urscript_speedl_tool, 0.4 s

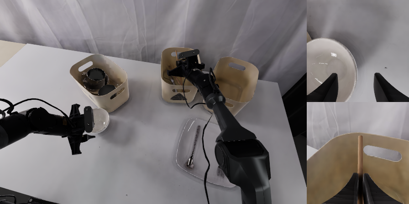R 116 499 566, -30 35 89, 95 2 31, 5. L -229 545 257, 30 90 32, 17 28 -95, 42. Camera 641, 0 82 58, 100 0 0

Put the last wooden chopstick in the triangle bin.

speedl(in_tool([-0.006, 0.001, 0.002, 0.00, -0.01, 0.00]), a=5) # right
rq_move(255) # right
speedl(in_tool([0.000, 0.001, 0.001, 0.00, 0.00, 0.00]), a=5) # left
rq_move(148) # left
